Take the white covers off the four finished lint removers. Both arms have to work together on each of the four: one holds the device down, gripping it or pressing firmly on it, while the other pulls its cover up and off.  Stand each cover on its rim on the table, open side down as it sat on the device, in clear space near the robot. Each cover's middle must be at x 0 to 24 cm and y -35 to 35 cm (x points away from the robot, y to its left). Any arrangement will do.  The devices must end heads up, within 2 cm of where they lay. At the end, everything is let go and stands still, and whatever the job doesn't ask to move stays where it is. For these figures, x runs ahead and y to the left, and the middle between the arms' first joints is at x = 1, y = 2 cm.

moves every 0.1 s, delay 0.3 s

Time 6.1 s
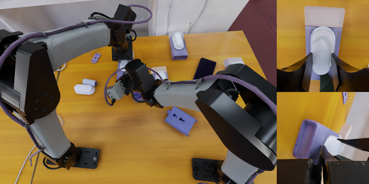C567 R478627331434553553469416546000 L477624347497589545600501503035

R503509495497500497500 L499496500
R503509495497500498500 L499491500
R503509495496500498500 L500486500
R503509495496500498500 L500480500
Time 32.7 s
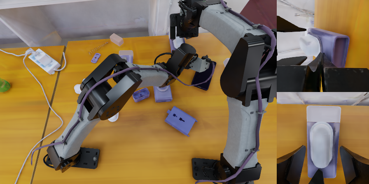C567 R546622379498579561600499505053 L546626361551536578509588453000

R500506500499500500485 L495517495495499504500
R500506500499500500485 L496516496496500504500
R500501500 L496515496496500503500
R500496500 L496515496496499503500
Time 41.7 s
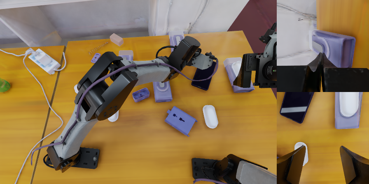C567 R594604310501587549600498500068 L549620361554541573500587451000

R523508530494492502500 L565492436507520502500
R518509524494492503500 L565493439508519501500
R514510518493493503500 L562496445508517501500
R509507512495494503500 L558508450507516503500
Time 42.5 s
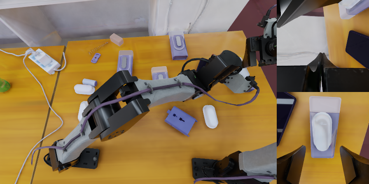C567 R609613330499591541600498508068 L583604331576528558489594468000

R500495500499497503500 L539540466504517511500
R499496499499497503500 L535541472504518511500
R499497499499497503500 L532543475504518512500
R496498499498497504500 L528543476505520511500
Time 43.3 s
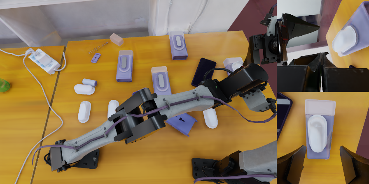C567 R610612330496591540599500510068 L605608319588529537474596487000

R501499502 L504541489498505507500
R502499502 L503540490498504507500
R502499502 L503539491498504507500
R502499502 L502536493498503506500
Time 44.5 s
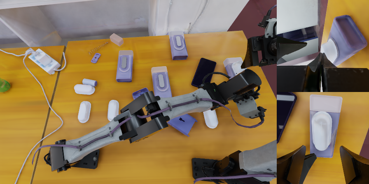C567 R610613329495592539599501511068 L607618316589536530466593489000

L500495501
L500496501
L500496501
L500496501
L500496501
L500495501
L500494501
L500495500
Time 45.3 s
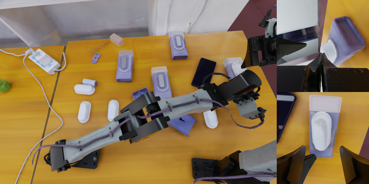C567 R610613329495592539599501511068 L607619315589536529466593489000

L500494500
L500495501
L500494500
L500494500
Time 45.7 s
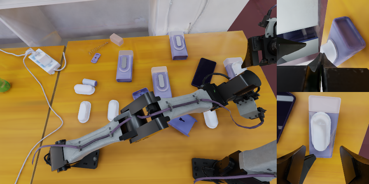C567 R610613330496592539599500511068 L607619315589535529466594489000

R498507502 L502499498
R498514505 L504504495
R497520506 L505509493
R497523508 L505514492
R497524507 L503519495
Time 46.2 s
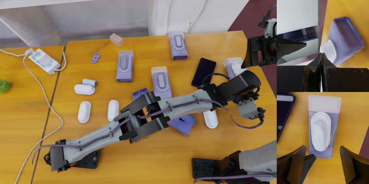C567 R610614329496592539599500511068 L607619315589535529467594489000

R497523506 L501525499
R498519505 L499532501499498502500
R498516505 L498538502499498503500
R498512505 L496545502498498504500
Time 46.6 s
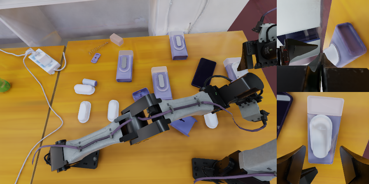C567 R610620330496592539599500511068 L609617312590532528470595491000

R498510504 L495549501498498505500
R497508503 L493553500498498506500
R497507503 L493554500498498506500
R496507502 L494548500498498505500
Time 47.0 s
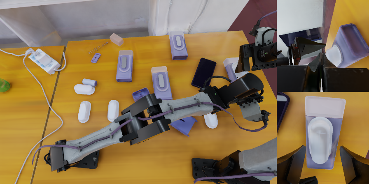C567 R610623331496592540599499511068 L609617313591530528471595491000

R496506502 L496540501498498504500
R496506501 L497537501498498504500
R497505501 L497537501498498505500
R498503500499501501460 L497538501498498505500
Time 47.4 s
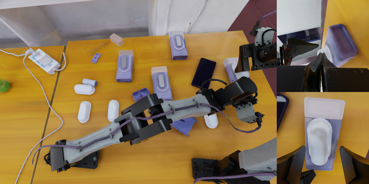C567 R610623331496591540599499512068 L608621312591531528471595491000

R499501500500501501460 L497538501498498505500
R500500500500501501466 L497534501498499505500
R500500500500501501484 L498520501499499503500
R500499500500501501484 L497514500498499503500
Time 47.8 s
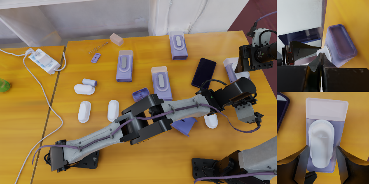C567 R609625331496592539599500512035 L608625312590532528469595490000

R500499500500501501484 L497514500498499503500
R500495500 L497514500498499504500
R500491500 L497514500498499504500
R500485500 L497514500498500504500
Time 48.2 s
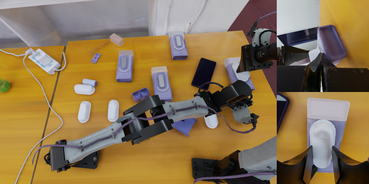C567 R609625331496592539599500512035 L608627312590531529470595491000

R499480500 L496514499498500504500
R499474499 L496513499498500504500
R499469498 L497513499498500504500
R498469495 L497513499498500504500
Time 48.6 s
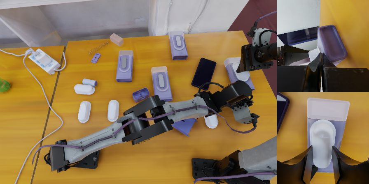C567 R609624331496592539599500511035 L608627313590531530471595491000

R496468492 L497512499498500503500
R496468491 L497511499499500503500
R497466492 L497511499499500503500
R498467494503499499490 L497511499499500503500
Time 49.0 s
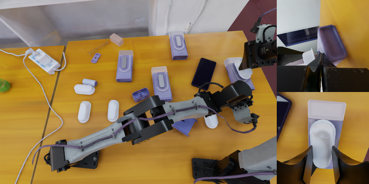C567 R609621331495592538599501510035 L608627313590531530471595491000

R498469496504499498490 L497511499499500503500
R499471497504499498490 L497510499499500503500
R499474497503499499490 L497510499499500503500
R499475497503499499490 L497510499499500503500
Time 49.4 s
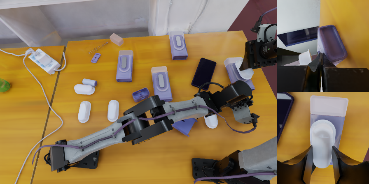C567 R609619330495593537599502510035 L608627313590531530471595491000

R499475497503499499490 L497510499499500503500
R500477499503499499490 L497510499499500503500
R500484499503499499490 L497510499499500503500
R500495499 L497510499499500503500
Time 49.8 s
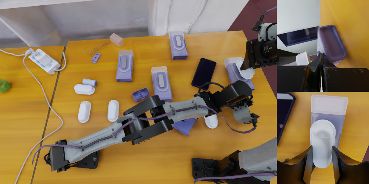C567 R609616330495593537599501510035 L608627313590531530471595491000

R499503498 L497510499499500503500
R498505499 L497510499499500503500
R498505499 L497510499499500503500
R499505499 L497510499499500503500
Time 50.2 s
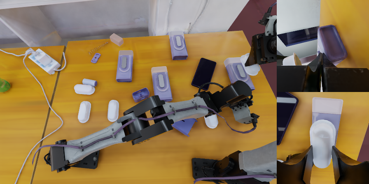C567 R609611330496591541599499510035 L608627313590531530471595491000

R499505499 L497510499499500503500
R499505499 L497510499499500503500
R499505499 L497510499499500503500
R499505498 L497510499499500503500
R499504499 L497510499498500503500
R500503499 L497510499498500503500
R501502500 L497510499499500503500
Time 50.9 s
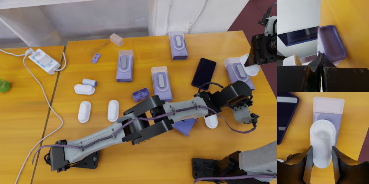C567 R608611330495591540599500511035 L608627313591530530471595491000

R500502500 L497510499499500503500
L497510499499500503500
L497510499498500503500
L497510499498500503500
L497510499498500504500
L497510499498500503500
L497510499498500503500
L497510499498500504500
L497510499498500504500
R501499501 L502492501499500503500
R502496501 L506475503498500504500
R504491502 L506475503499500503500
R505486504 L505477502
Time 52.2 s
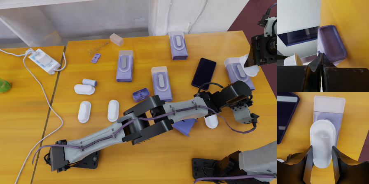C567 R608612329495592540599500511035 L608627313590532530469595490000

R507479506 L503478502501500497500
R508475506 L504476502502500496500
R509471504 L505476502502500496500
R509470501 L505476502502501496500
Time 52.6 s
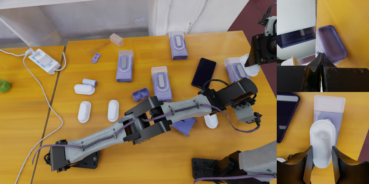C567 R609609330495592540599500511035 L608627313588538529465593488000

R508468495 L505468502502501495500
R507466490 L505461502503500494500
R502468480 L498443503503500494500
R498469472498501501490 L492425504503500493500
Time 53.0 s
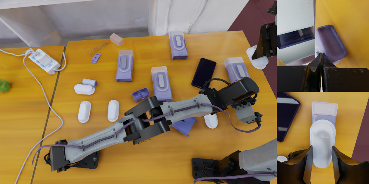C567 R611600332496591542599499511035 L608627313587540529462592487000

R491476461497502501490 L466424506503500492500
R487472454 L445423507504501490500
R482475447502502499490 L433422512506501486500
R481481445503503498490 L440409522509501477500
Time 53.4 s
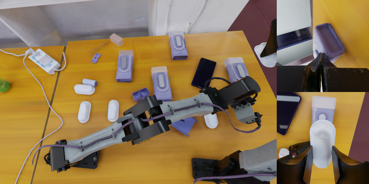C567 R611595327495592538599502510035 L603627311584547527456588484000

R480493445503503498490 L446399525512502472500
R480500448503503498490 L449395521514504471500
R482511453504503497490 L452396518515505471500
R484518458506503496490 L453400517516506472500
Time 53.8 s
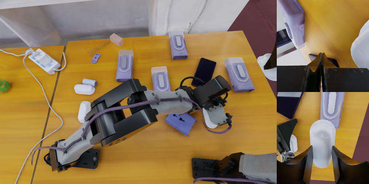C567 R603591308494593536600503508035 L572632312576559527446580475000

R487529465507503496490 L457405516516506474500
R491535472508504495490 L461411515516506476500
R496539484509504495490 L470415513516507477500
R499541492509504494490 L477419510517507478500
